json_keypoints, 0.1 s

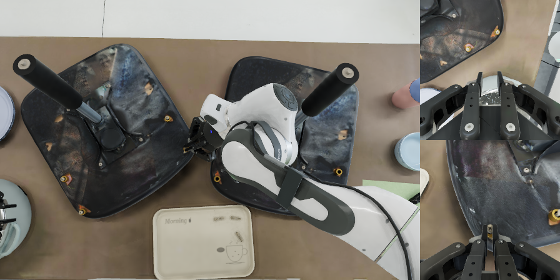R 549 66 95, -21 61 -76, 95 33 0, 9. L 377 439 273, 0 -1 -100, -100 -7 0, 26. Camera 450 15 874, 15 -1 -99, 1 -100 1
{"right": {"points": [574.6, -7.3, 186.6, 535.2, 61.1, 95.2, 562.7, 70.7, 95.1]}, "left": {"points": [376.7, 440.5, 393.3, 353.6, 437.5, 273.4, 399.9, 440.8, 273.4]}}

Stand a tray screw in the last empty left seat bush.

{"right": {"points": [574.6, -7.3, 186.9, 527.7, 58.4, 95.1, 571.7, 73.6, 95.3]}, "left": {"points": [376.7, 440.5, 393.3, 354.0, 437.8, 273.3, 399.6, 441.0, 273.3]}}
